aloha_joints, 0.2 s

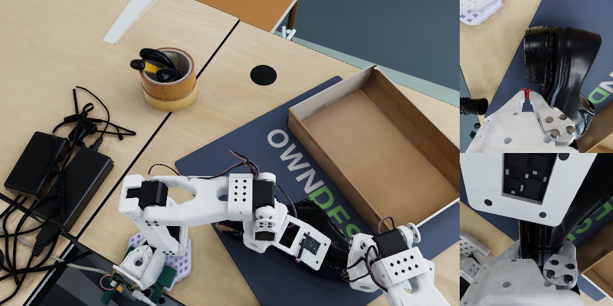R joints -52 -33 24 93 -31, 100 -91 64, 4 -1 -100, 97 24 4, 45. L joints 61 -19 14 91 67, 80 47 66, 2 -5 -100, 100 1 2, 0. Camera -140 -5 695, 44 23 -87, 48 -88 1
[1.067, -0.329, 0.236, 1.581, 1.167, 0.00, -0.912, -0.578, 0.419, 1.631, -0.547, 0.39]

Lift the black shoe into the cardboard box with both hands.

[1.071, -0.401, 0.177, 1.641, 1.147, 0.00, -0.931, -0.559, 0.461, 1.615, -0.520, 0.00]
